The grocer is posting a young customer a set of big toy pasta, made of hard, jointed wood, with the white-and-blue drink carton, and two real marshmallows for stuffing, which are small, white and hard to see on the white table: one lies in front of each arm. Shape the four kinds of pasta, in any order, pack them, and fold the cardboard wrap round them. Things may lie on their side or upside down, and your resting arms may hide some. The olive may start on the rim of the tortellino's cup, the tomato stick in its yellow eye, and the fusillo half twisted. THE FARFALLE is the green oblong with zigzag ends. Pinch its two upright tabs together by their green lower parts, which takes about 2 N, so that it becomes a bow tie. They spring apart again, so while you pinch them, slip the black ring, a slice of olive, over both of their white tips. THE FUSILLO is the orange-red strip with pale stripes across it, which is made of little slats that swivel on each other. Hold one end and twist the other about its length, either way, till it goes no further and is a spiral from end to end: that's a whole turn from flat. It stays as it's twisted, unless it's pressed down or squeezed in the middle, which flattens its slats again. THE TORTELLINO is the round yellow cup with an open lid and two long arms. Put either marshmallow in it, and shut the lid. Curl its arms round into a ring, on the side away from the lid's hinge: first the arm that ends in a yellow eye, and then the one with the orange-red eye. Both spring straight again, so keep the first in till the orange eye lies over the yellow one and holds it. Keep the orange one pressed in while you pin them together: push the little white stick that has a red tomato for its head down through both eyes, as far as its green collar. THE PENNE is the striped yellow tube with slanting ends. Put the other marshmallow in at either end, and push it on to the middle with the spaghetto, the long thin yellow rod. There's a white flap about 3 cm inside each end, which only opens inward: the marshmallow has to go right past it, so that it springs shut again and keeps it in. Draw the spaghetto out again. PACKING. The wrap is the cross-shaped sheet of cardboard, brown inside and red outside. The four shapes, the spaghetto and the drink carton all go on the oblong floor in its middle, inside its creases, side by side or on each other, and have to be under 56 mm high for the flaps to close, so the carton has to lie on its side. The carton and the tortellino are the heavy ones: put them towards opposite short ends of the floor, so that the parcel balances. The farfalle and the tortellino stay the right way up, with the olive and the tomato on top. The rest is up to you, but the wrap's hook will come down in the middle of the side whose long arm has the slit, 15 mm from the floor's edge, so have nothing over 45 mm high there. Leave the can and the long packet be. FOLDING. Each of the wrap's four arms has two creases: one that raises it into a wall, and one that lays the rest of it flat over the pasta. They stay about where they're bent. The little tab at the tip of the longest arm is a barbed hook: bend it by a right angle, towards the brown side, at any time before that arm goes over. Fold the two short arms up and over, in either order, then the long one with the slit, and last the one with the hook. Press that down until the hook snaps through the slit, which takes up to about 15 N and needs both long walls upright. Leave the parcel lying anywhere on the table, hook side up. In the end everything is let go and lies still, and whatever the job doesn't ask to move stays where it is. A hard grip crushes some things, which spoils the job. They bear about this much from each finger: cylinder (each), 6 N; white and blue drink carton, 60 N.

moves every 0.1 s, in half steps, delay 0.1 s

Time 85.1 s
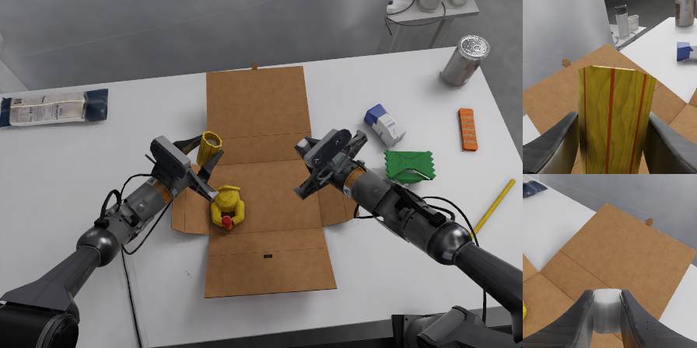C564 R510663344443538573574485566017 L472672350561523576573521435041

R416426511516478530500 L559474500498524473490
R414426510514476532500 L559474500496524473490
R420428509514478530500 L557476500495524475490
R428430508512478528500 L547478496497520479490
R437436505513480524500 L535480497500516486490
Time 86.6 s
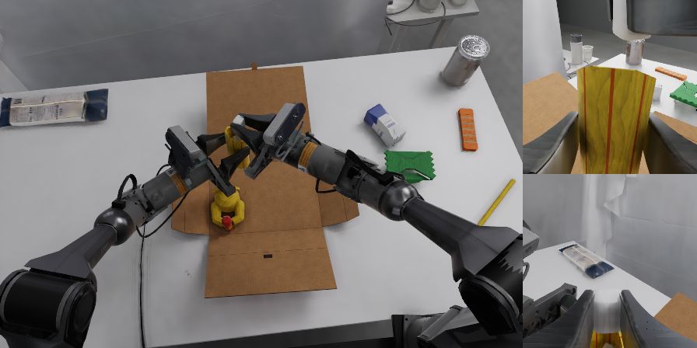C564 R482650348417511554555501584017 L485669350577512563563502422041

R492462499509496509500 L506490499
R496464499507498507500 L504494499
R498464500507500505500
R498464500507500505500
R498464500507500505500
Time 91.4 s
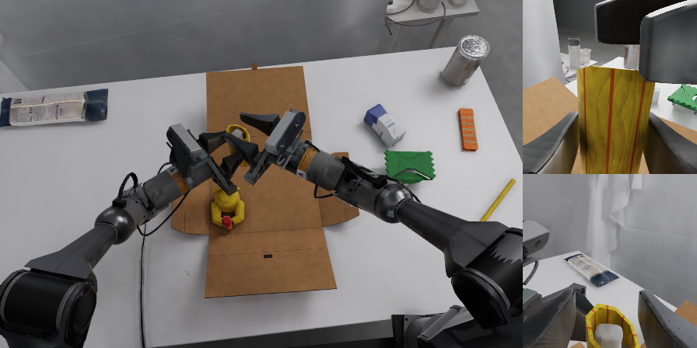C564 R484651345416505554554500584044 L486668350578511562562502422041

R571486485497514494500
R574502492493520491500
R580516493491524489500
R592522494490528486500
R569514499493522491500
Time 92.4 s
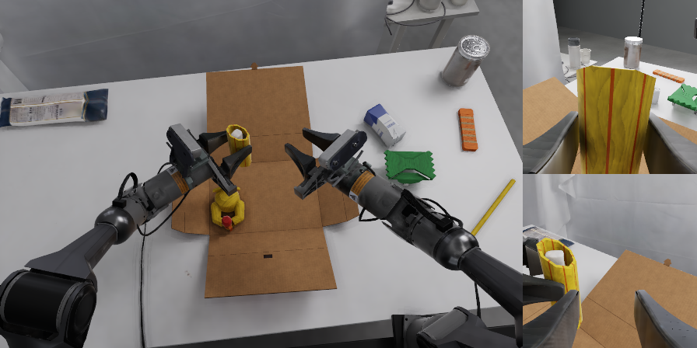C564 R513656340435520573575501566037 L486668350578511562562502422041

R575518496493524493495
R590524494491528491495
R569518497493522493495
R569520497491522493495
R575522494491524493500
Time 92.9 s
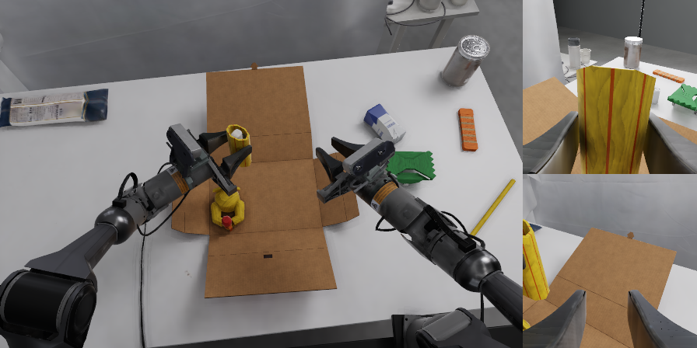C564 R527660339448528581584500554027 L486668350578511562562502422041

R588528492489530492500
R563520495491522493500
R565520495491522495500
R574524494489524494500
R582528491487528494500
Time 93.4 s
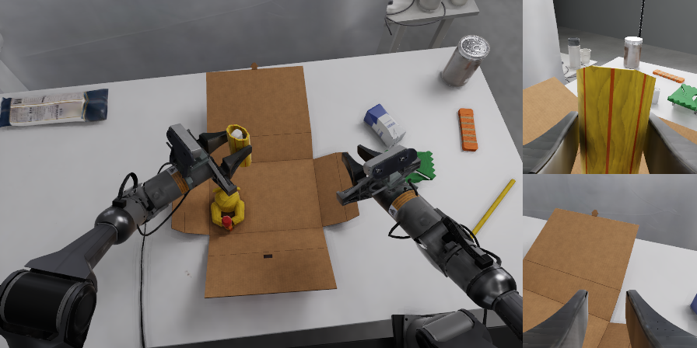C564 R539665338462534586591501541027 L486668350578511562562502422041

R586534490485530494500
R588534490485532494500
R582532491485530494500
R582532489482530496500
R584534487482532498500
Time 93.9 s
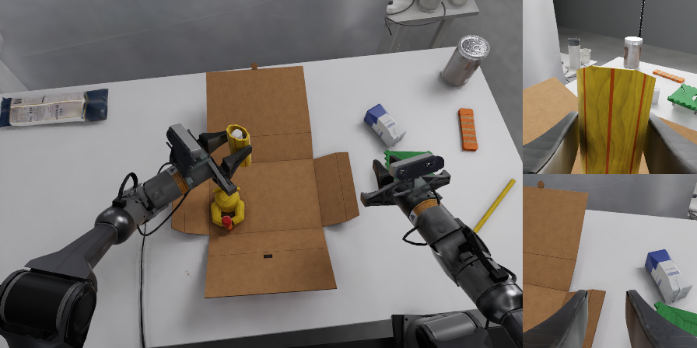C564 R557672337482546587598500520027 L486668350578511562562502422041

R574530488484530498500
R574532488480530497500
R578532488478532497500
R568526489482528500500
R570526491482530500500
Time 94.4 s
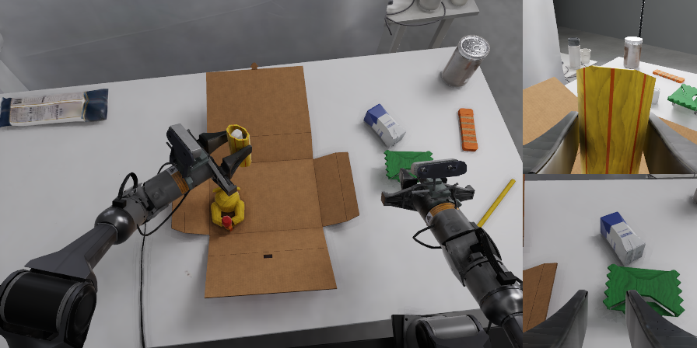C564 R571679335500557582600501500027 L486668350578511562562502422041

R576528492478532501500
R561520494482526500500
R564526493478526501500
R570532491475530503500
R557524494480524501500
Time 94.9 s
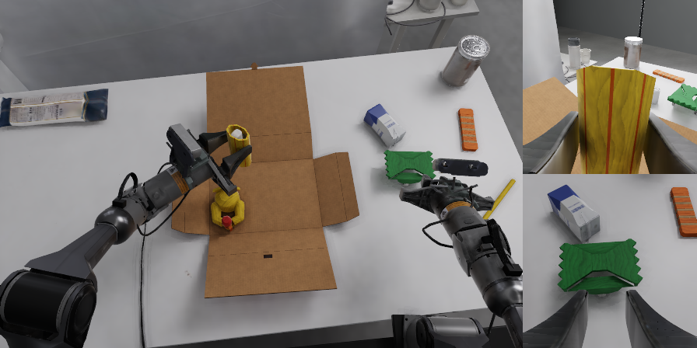C564 R583684333513567573598501482027 L486668350578511562562502422041

R560526492477526503500
R568532491475528505500
R555522493481522504500
R558526492479524505500
R566530491475528507500
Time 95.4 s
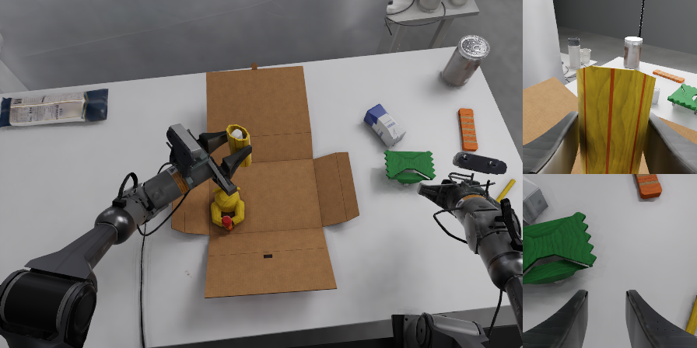C564 R594691332521577559594500466027 L486668350578511562562502422041

R578538488468534510500
R581542487468534514500
R556528489477524509500
R556528489478522511500
R560530488478524511500
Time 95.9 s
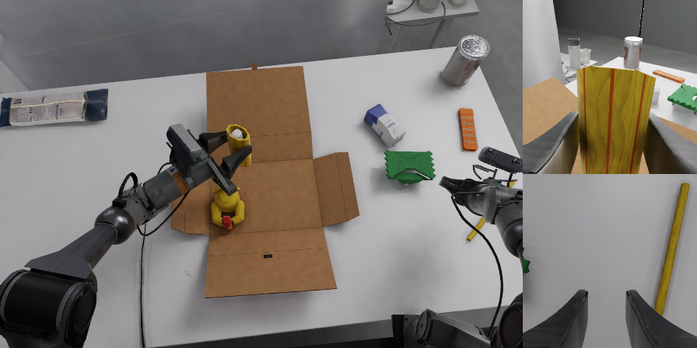C564 R607699331525588540586499448027 L486668350578511562562502422041

R554526489480522511500
R546524488483520510500
R542520490486516510500
R542518490486516510500
R536516491489514509500
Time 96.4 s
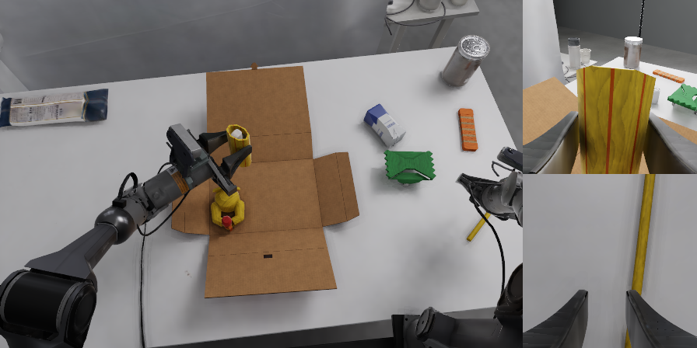C564 R617705330522594526577499436027 L486668350578511562562502422041

R529512492489512507500
R519506493491508505500
R517504492494506503500
R517504492495506503500
R519506493493506505500
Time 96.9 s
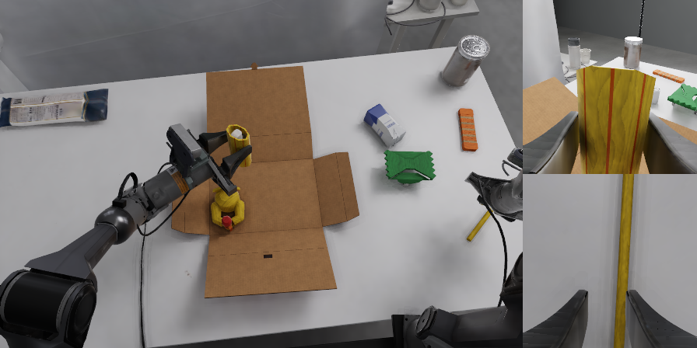C564 R620707329521595521574499433027 L486668350578511562562502422041

R519506495493508505500
R519506495493506505500
R513504494495506503500
R509500493
R505498495
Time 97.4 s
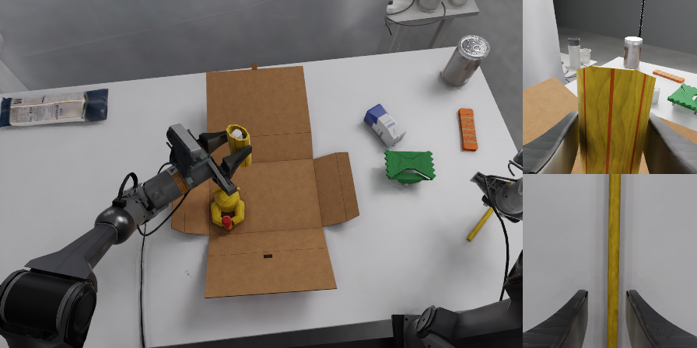C564 R623708329519596519572499431027 L486668350578511562562502422041

R505498495
R505498495
R505498495
R505498497
R502498498
hold
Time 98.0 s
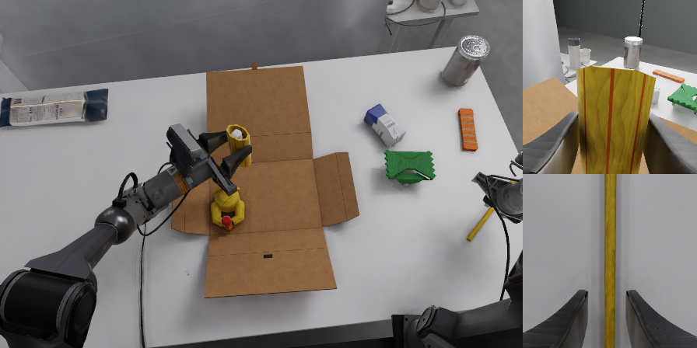C564 R623708328519597518572499430027 L486668350578511562562502422041

hold
hold
R504514501
R506528503
R507536505
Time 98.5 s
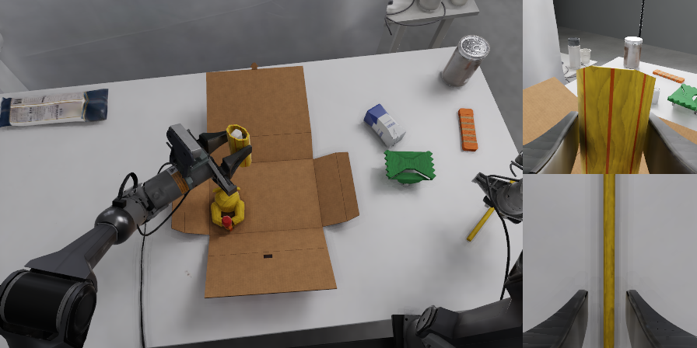C564 R624710328518597517571499430027 L486668350578511562562502422041

R507538505
R504534503
R504530501
R502524500
R502522500
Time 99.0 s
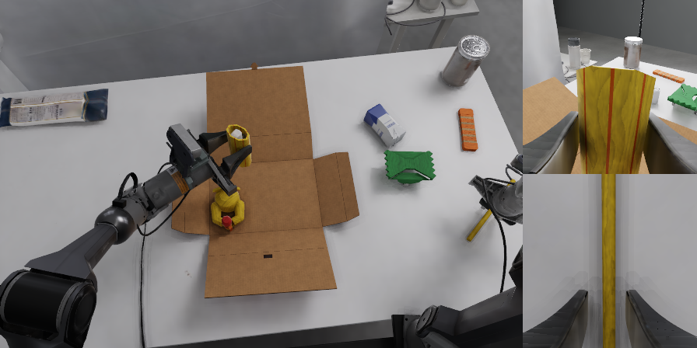C564 R625716329518597517571499430027 L486668350578511562562502422041

R502522500
R502522500
R502518498
R501512496
R501506496
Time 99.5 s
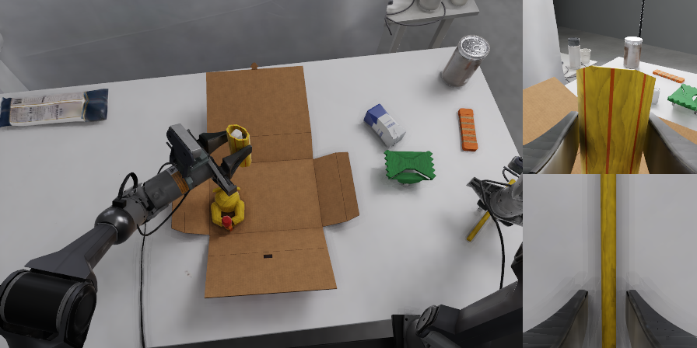C564 R625719330518597517571499430027 L486668350578511562562502422041

R499506496
R499506496
R498506498
R497506495
R497504495
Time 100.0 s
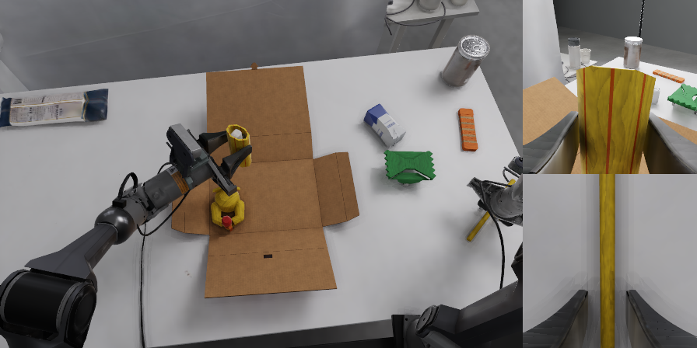C564 R626719330519596518571499430027 L486668350578511562562502422041

R497504495
R497504495
R497504495
R497504495496500501474
R497504495496500501474
R495504495498500502489
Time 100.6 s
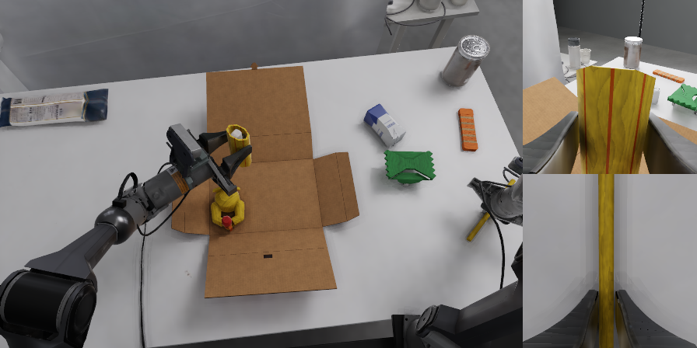C564 R626719330519596518571499430009 L486668350578511562562502422041

R495504495498500502492
R495504495498500502492
R495504495498500502492
R497504495
R497504495
R497504495
R496504497
R498502498
R498502498
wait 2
R498488500
R498476500
R480450501505494497492
R463424507513486492492
R443408520526478485492
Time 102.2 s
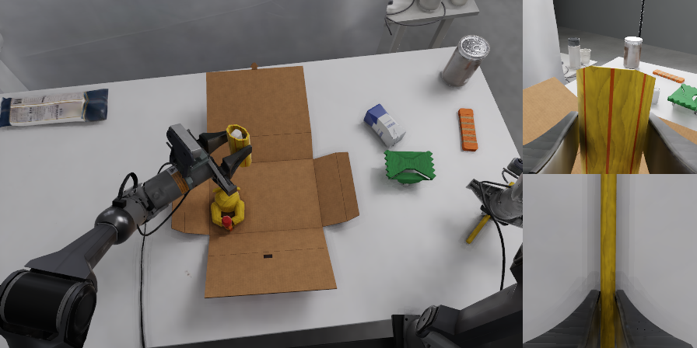C564 R622716327518597516573498431009 L486668350578511562562502422041

R433402531539472481492
R429404535545470478492
R428404539547468478492
R430404541549468478492
R430404541551468481492
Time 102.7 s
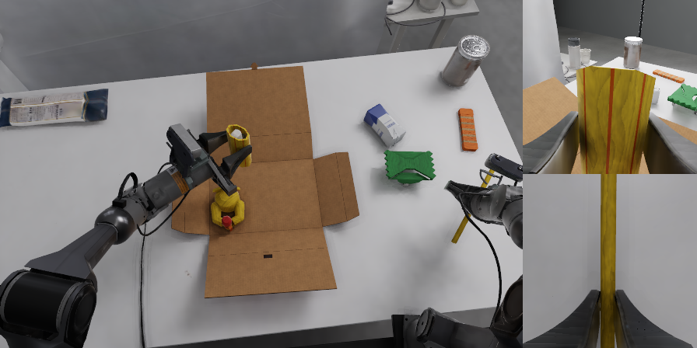C564 R605702329522589539585503447009 L486668350578511562562502422041

R430404539553468483492
R428404537553468483492
R426402536553468485492
R424400536552466487492
R425400534552466489492
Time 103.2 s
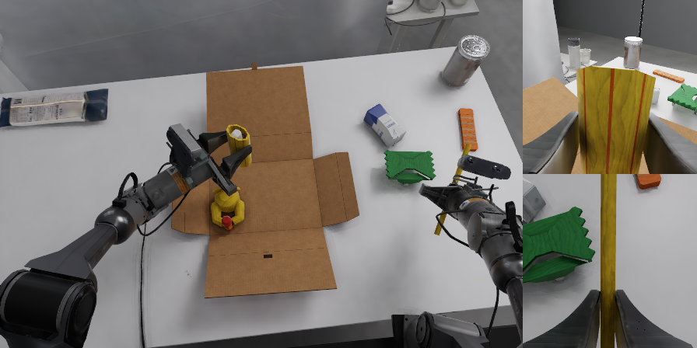C564 R589689332516574566595507469009 L486668350578511562562502422041

R421398534552466491492
R415396531551464495492
R411394530551464497492
R409390528551464497492
R405388527553464499492
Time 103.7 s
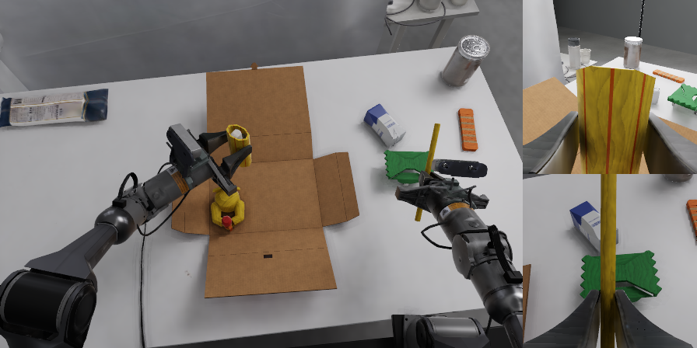C564 R572677335499555584600508496009 L486668350578511562562502422041

R400386525550464503492
R394384522550462505492
R388378521550462507492
R384370523550462507492
R380366524549462511492
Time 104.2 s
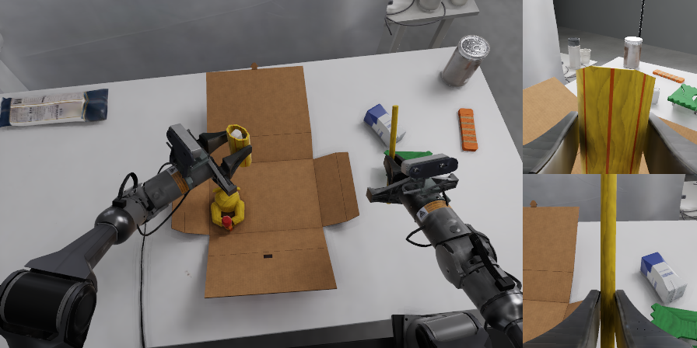C564 R548661338471532590596508528009 L486668350578511562562502422041

R378368524547464512492
R390380519543468514492
R405390517539474513492
R414398512535478513492
R438412510529484512492
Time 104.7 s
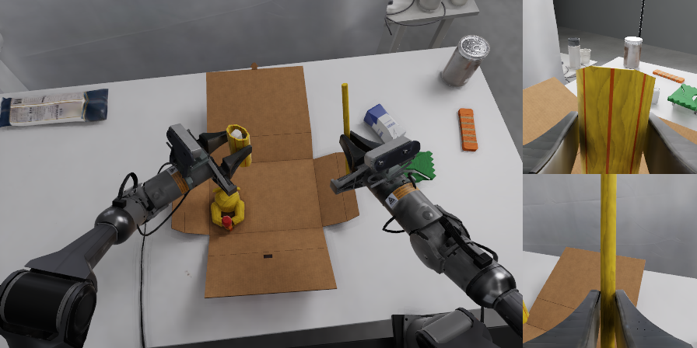C564 R527650341452516586588506548009 L486668350578511562562502422041

R438410508529486512492
R434408509530484514492
R422402510532482516492
R443410506528486516492
R441410504528486516492
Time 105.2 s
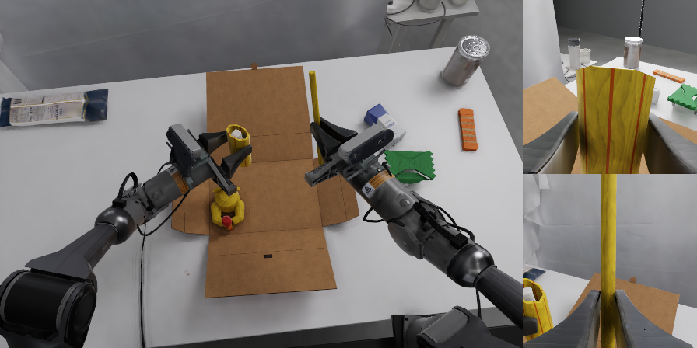C564 R516644343444507582583505556009 L486668350578511562562502422041

R433408505528486516492
R422402508532484518492
R441412502528488516492
R443412502528490518492
R437408502530490520492
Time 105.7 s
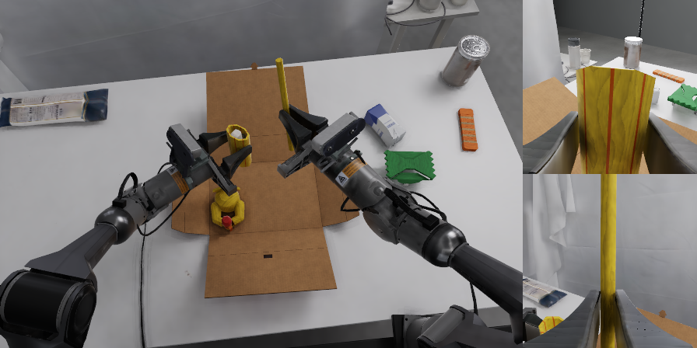C564 R503637344436497577577504564009 L486668350578511562562502422041

R431406503530488520492
R445410503528490520492
R456418500526492520492
R462426497524494519492
R464430495522494517492
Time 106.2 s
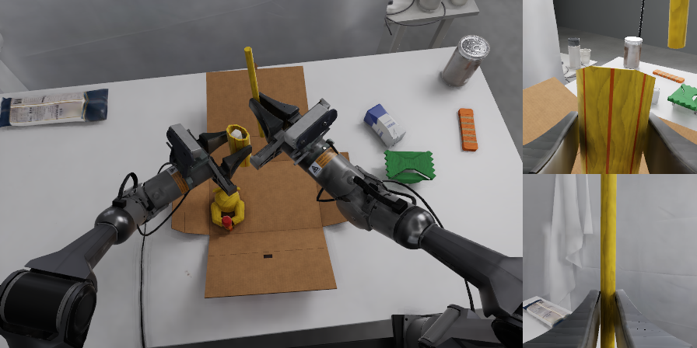C564 R491632346432486572572503569009 L486668350578511562562502422041

R473432494522496517492
R480434495520498517492
R484434496518498515492
R488436496516498514492
R495444495516498514492
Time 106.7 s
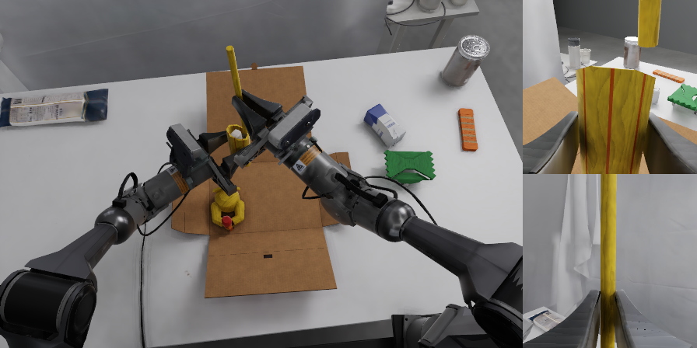C564 R485630347430481569570502571009 L486668350578511562562502422041

R497452494516498514492
R497456492516498514492
R499454492514498514492
R501454490513500512492
R503454490513500510492
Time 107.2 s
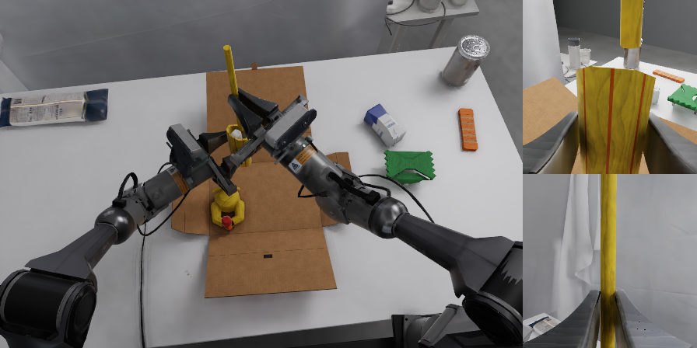C564 R484630347430478568570502572009 L486668350578511562562502422041

R503454490513500510492
R505454491511500510492
R505454493511500510492
R505458493511500510492
R505462495509500507492
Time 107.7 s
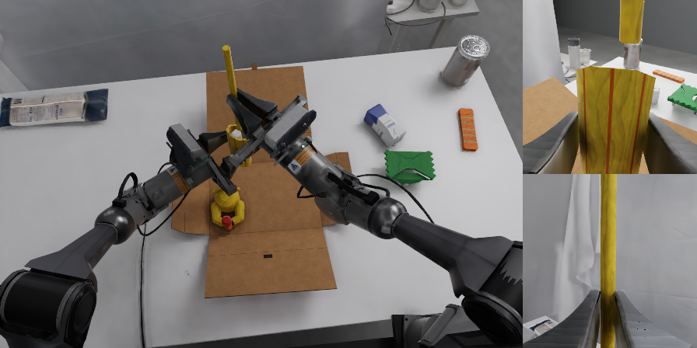C564 R484629347431476568570502572009 L486668350578511562562502422041

R505470495505500505492
R503482496
R502492498
hold
hold
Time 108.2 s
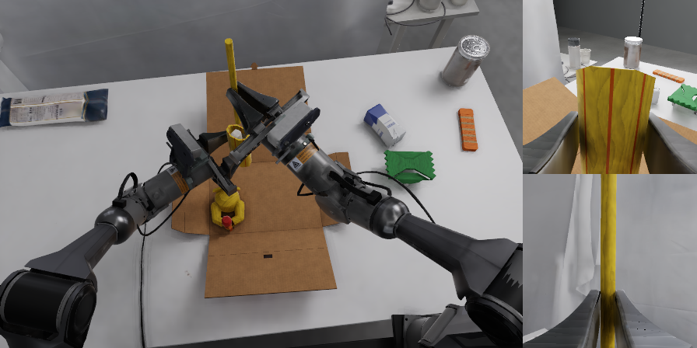C564 R484625346431472567570501572009 L486668350578511562562502422041

hold
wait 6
R498504500
R496508499
R494516499502500502492
R492526501
